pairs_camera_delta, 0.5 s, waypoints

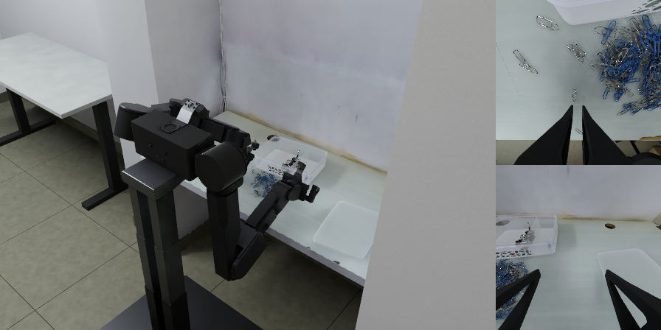R 228 78 1823, 61 -10 79, 76 36 -54, 99. L -28 27 2028, 1 83 56, 74 37 -57, 14. Camera 1214, 0 -83 -56

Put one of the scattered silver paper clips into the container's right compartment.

R: grip=-1 | L: position x=-7 y=+17 z=+17 rotation rx=+0.6 ry=-0.4 rz=+0.2 grip=+1
